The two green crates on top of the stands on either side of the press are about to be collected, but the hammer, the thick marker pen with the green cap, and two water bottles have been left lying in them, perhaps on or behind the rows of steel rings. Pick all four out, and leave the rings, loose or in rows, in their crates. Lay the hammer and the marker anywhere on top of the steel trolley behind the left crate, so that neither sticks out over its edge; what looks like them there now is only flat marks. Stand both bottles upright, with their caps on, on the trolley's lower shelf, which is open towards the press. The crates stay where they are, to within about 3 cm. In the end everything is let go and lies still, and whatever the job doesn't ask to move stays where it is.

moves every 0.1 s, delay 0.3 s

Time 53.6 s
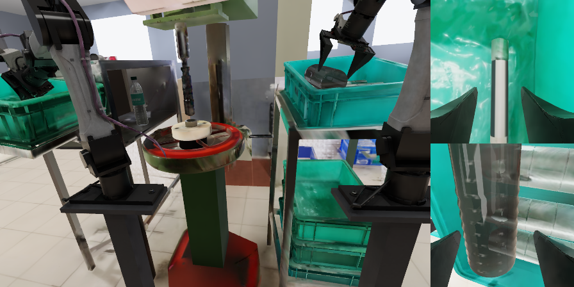C520 R584510420475586544595531492086 L326516440413539529519472594050

R494506511498499500500 L500512506500502496500
R495507512498499500500 L500514508500503496500
R495506512498499500500 L499518509500503495500
R495505511 L500518509500503495500
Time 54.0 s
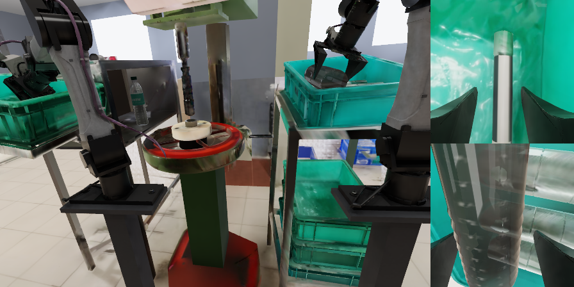C520 R582516422474590536595531492086 L326520441414542529518473595050

R496505510 L500518508499503495500
R496504509 L501518508499503495500
R496504508 L501518508499503495500
R496504508500498500464 L501518507499503495460
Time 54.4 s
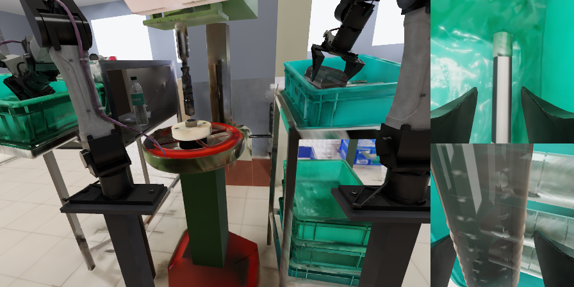C520 R582516423474590535595530492086 L326520441414541529518473595050

R496504508500498500464 L501518507499503495460
R498503507500499500479 L502516507499503495474
R499502507501499500483 L502515506499503495487
R499502507501499500483 L502515507499503495487
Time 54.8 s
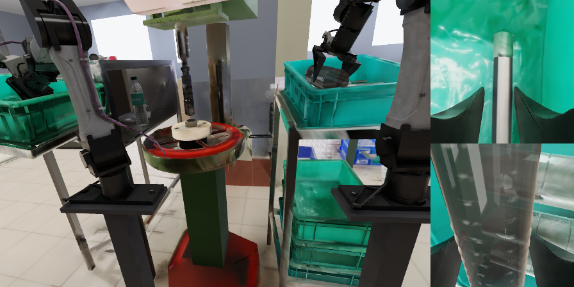C520 R581517423473590534595531492069 L325521441414542528518473595028

R499502507501499499483 L502515507499503495487
R500499506 L502511505499503495490
R502496506 L502507504499503495490
R503487506503500499490 L503498503500503497490
R504479506506500499490 L503489503501503498490
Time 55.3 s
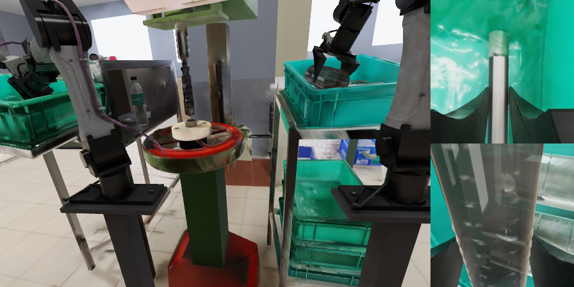C520 R581517424473590534595531492067 L325521441414542528517473595022

R507469505509501499490 L504480501501503500490
R508460505513501499490 L504469500502502502490
R511448504517502499490 L504454499503501504490
R513440501519502499490 L505439497504501506490
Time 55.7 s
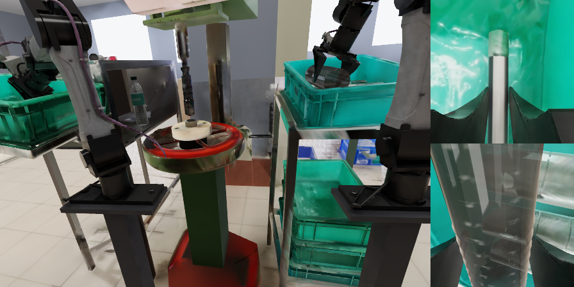C520 R581516423474591532595531491067 L326521441415545528517474595022

R510439498519501498490 L505432498506501508490
R507442498519500498490 L504427499508501511490
R502456499515499499490 L503437499508501510490
R501468500512499500490 L502451499506500508490
